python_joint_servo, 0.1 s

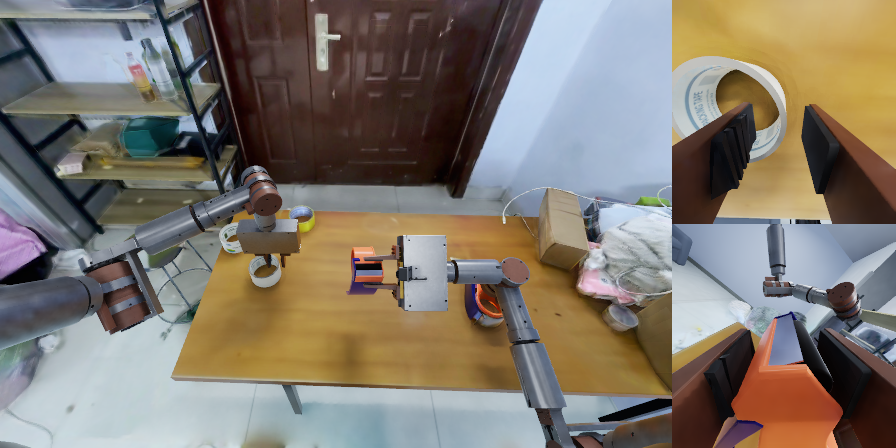R joints -89 91 100 -103 90 88 -116, 480 -68 233, 0 100 0, 76 0 64, 43. L joints -134 -87 144 -76 -37 99 -64, 633 165 61, 0 0 -100, 1 -100 0, 32. Torso joints 515. Base. Head 0 46. Camera 149 0 714, 69 0 -72, 0 -100 0
right.servo_j([-1.551, 1.581, 1.744, -1.797, 1.577, 1.530, -2.029])
right.gripper.move(0.043)
left.servo_j([-2.333, -1.514, 2.506, -1.326, -0.645, 1.728, -1.116])
left.gripper.move(0.032)
torso.move(0.515)
base.move(0.000, 0.000, 0.000)
head.move(0.000, 0.798)

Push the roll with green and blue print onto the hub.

right.gripper.move(0.000)
left.servo_j([-2.361, -1.510, 2.493, -1.356, -0.668, 1.777, -1.125])
left.gripper.move(0.031)
